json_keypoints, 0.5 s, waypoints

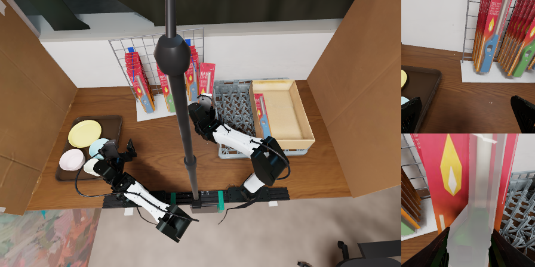R 385 -55 245, 92 -11 -37, -13 -99 -3, 36. L 223 337 200, 99 6 -13, 7 -99 12, 91. Camera -186 -19 976, 49 -1 -87, -4 -100 -1
{"right": {"points": [274.2, -41.8, 289.3, 388.8, -27.4, 246.2, 381.4, -82.9, 244.5]}, "left": {"points": [103.8, 330.3, 215.9, 226.6, 282.2, 206.6, 218.5, 392.1, 193.2]}}

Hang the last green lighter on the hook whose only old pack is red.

{"right": {"points": [307.9, -39.4, 198.7, 424.1, -7.9, 194.1, 427.7, -27.6, 194.4]}, "left": {"points": [103.8, 330.6, 216.0, 226.5, 282.2, 206.6, 218.6, 392.1, 193.3]}}
